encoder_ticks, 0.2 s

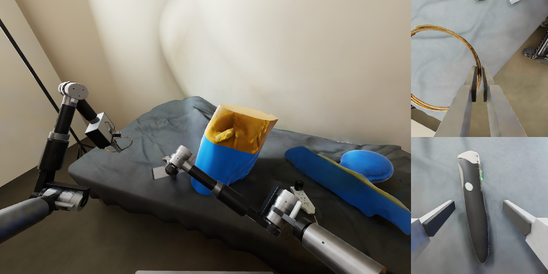R joints 154 -115 -141 -59 12 82 40, 631 176 23, 64 22 -74, 33 -94 0, 66. L joints -141 -77 104 -95 -41 131 37, 643 414 150, 8 -19 -98, -92 -38 0, 6. Torso joints 114. Base. Camera 139 1 588, 81 0 -58, 0 -100 1
3806,744,444,1380,2180,2976,2506,66,448,1172,3229,970,1582,3535,2466,6,114,0,0,2048

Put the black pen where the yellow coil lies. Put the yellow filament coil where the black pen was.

3824,744,464,1327,2185,3031,2500,66,448,1172,3229,970,1582,3535,2466,0,114,0,0,2048
